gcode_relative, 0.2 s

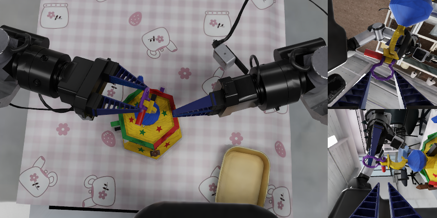R 309 -6 267, -23 97 0, -2 0 -100, 19. L 326 65 297, -29 -96 2, 90 -28 -33, 47. Camera 162 15 968, 21 1 -98, 3 -100 0

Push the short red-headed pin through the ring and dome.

T1 G91 G1 X1.6 Y-5.0 Z-0.1 A0.0 B0.0 C0.0 S18.3
T2 G91 G1 X0.0 Y0.0 Z0.0 A0.0 B0.0 C0.0 S4.8
